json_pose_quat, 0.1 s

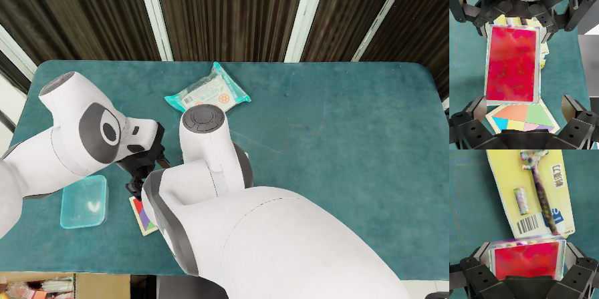R 416 65 106, -9 4 -100, -99 7 9, 80. L 417 171 152, -21 -39 -89, -98 4 21, 85. Camera 203 -8 849, 41 4 -91, 8 -100 -1
{"right": {"position": [0.416, 0.065, 0.106], "rotation": [0.018, 0.682, -0.730, -0.045], "gripper": 0.080}, "left": {"position": [0.417, 0.171, 0.152], "rotation": [0.220, 0.689, -0.688, 0.066], "gripper": 0.085}}

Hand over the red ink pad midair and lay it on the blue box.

{"right": {"position": [0.409, 0.069, 0.108], "rotation": [0.015, 0.684, -0.728, -0.047], "gripper": 0.040}, "left": {"position": [0.419, 0.163, 0.149], "rotation": [0.227, 0.684, -0.690, 0.069]}}
